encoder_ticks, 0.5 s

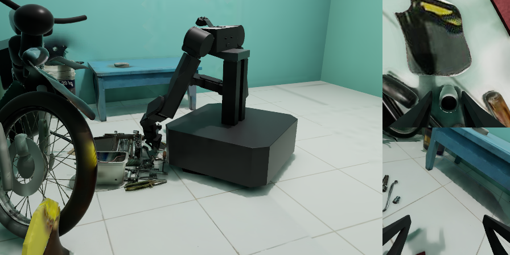R joints 4 12 3 -105 5 3 32, 558 -238 336, 93 -1 -36, 10 -95 29, 99. L joints 19 -19 -41 52 -15 -50 -17, 450 155 33, 5 -34 -94, -99 -12 -1, 39. Torso joints 320. Base. Camera -771 1704 879, 49 -80 -34, -85 -53 0
2090,2180,2084,851,2109,2082,2416,99,2269,1828,1584,2644,1882,1474,1860,39,320,0,0,2048

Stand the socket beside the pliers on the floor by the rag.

2090,2180,2084,851,2109,2082,2416,99,2248,1806,1648,2773,1990,1398,1693,70,320,0,0,2048
